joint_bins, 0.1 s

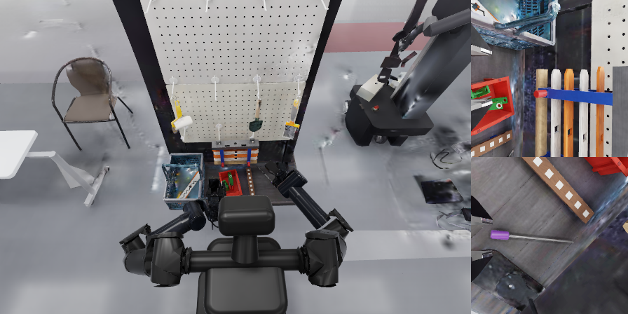R joints -26 -30 37 -98 -2 69 22, 522 -207 119, 48 12 -87, 66 -71 27, 29. L joints -14 42 -50 -127 64 21 69, 435 123 234, 87 4 -50, 4 -100 0, 47. Camera -156 18 1342, 57 1 -82, 0 -100 -1

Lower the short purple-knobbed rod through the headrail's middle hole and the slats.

121 130 127 142 124 129 136 69 128 128 128 128 128 128 128 115
